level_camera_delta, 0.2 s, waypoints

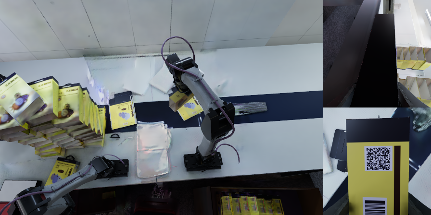R 131 723 482, 32 91 27, 65 -1 -76, 44. L -660 946 -23, -92 12 38, -11 -99 5, 40. Camera 968, -1 89 46, 100 1 0

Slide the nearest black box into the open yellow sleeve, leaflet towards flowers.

R500500500500500500489 L500500500500500500486
